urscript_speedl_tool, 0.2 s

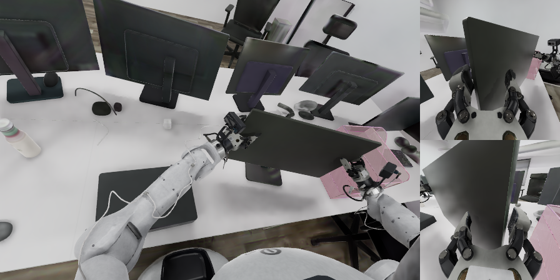R 752 498 383, -54 -23 81, 83 1 56, 86. L 288 467 418, 76 -27 59, 61 0 -79, 70. Camera 807, 22 80 56, 96 -26 0

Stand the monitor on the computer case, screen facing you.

speedl(in_tool([0.003, 0.000, 0.009, 0.01, -0.03, -0.01]), a=5) # right
rq_move(161) # right
speedl(in_tool([-0.001, -0.005, 0.006, 0.00, 0.02, -0.02]), a=5) # left
rq_move(195) # left
